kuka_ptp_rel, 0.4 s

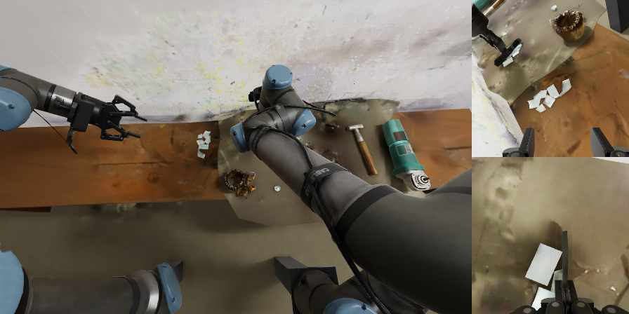R joints -65 -118 -102 -52 91 9, 595 -168 23, -1 0 -100, 28 -96 0, 5. L joints -62 -106 -99 -94 52 168, 546 259 181, -6 -73 -68, -78 46 -43, 55. Camera 240 -38 736, 33 -2 -95, -4 -100 1

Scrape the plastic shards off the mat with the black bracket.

R: PTP_REL {A1 2.12, A2 0.20, A3 -0.28, A4 0.17, A5 0.01, A6 1.34}
R: GRIP(0.0)
L: GRIP(56.3)
